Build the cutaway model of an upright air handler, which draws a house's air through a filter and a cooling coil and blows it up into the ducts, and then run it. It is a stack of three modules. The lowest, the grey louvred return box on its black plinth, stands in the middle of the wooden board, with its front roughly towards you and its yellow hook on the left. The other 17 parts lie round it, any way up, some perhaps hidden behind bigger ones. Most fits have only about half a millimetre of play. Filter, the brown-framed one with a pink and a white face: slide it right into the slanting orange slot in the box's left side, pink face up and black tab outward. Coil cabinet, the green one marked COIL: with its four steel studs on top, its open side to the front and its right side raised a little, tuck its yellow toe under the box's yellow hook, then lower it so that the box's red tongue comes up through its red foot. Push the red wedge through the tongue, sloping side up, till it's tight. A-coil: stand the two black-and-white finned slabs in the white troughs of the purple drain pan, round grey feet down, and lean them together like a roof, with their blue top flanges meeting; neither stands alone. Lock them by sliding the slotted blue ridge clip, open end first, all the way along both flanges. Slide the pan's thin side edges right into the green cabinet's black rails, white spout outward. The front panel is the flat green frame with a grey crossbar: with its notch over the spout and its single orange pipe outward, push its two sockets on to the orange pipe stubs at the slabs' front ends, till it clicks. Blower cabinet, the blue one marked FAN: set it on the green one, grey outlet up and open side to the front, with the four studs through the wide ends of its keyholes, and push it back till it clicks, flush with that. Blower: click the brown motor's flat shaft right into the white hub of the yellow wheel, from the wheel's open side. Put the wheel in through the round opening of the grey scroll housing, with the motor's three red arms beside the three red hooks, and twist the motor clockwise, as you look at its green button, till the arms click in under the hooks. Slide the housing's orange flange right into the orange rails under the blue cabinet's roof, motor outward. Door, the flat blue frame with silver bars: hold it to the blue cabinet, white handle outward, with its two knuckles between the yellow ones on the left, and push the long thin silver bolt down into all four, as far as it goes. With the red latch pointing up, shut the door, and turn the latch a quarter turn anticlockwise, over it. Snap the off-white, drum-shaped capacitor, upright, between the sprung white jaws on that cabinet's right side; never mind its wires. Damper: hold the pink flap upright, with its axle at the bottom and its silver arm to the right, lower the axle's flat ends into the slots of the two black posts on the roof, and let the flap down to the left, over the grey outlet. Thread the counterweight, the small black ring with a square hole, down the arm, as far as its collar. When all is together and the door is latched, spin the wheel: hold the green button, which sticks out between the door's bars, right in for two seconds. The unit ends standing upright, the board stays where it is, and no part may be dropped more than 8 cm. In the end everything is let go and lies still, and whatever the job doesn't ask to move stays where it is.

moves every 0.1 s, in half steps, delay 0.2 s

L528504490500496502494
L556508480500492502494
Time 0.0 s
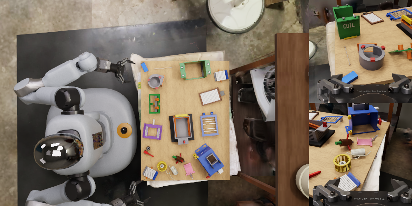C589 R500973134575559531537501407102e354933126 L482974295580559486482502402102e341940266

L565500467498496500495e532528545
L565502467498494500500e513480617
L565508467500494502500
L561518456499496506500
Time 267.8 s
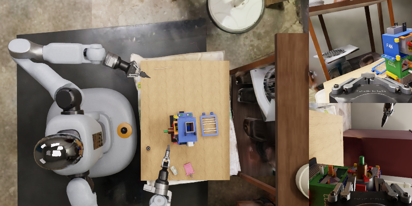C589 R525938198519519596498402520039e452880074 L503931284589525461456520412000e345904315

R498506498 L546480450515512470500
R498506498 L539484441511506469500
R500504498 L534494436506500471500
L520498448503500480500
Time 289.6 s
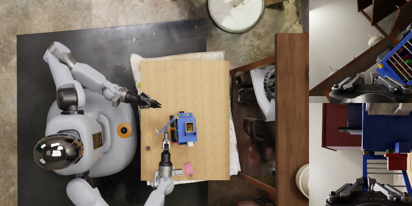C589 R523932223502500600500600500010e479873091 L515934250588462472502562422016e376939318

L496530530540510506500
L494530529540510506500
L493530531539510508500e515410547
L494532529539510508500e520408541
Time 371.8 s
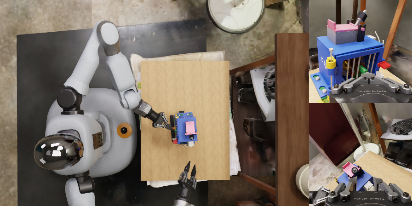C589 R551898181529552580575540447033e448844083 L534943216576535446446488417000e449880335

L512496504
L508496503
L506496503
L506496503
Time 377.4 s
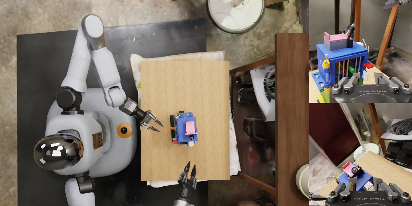C589 R551898181529552580575540447033e448844083 L517931219577534446446489417030e432879342

hold
hold
hold
hold
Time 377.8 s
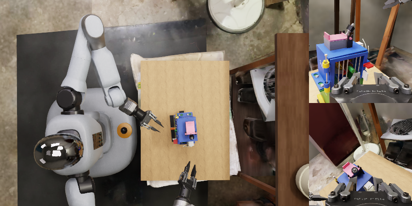C589 R551898181529552580575540447033e448844083 L517931218576534446446489417030e432879342

done
